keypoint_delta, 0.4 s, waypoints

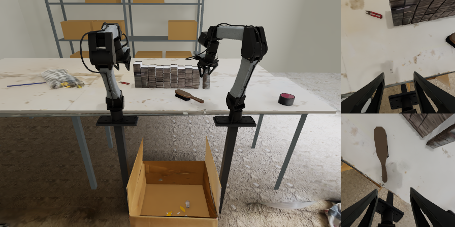R 204 374 1136, -13 98 17, 76 -1 65, 65. L -277 348 1156, 8 92 39, 99 -1 -17, 60. Camera 560, 0 49 87, 100 0 0

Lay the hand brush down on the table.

R500494499490497495494500505 L500500500494501500503500499
